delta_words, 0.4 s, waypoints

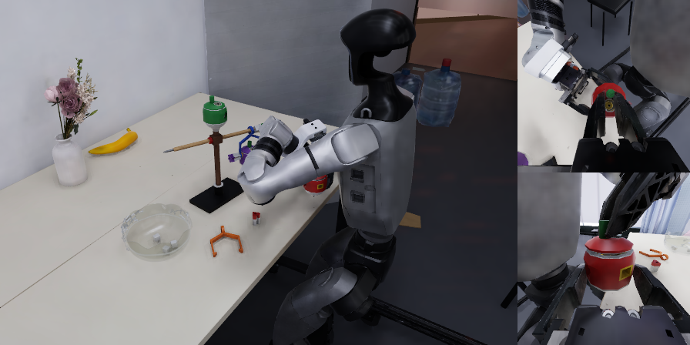R 146 640 980, -21 3 -98, -98 -1 21, 60. L 150 584 977, 65 71 26, 33 4 -94, 11. Camera 718, 0 52 85, 100 0 0

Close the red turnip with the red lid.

R right 0 tipaway 0 close 15 L down 4 tipaway 0 close 11
